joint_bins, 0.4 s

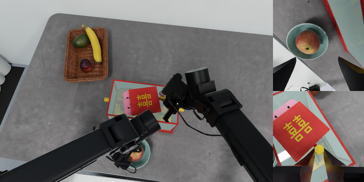R joints 24 100 83 -42 -19 -30, 375 -77 162, 29 49 -82, 86 -51 0, 17. L joints -53 101 85 -64 6 -110, 202 2 130, -1 -19 -98, 84 -53 10, 87. Camera 144 5 765, 38 4 -92, 11 -99 0

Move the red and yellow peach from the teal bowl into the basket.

128 128 128 128 128 128 2 119 136 137 112 114 117 255
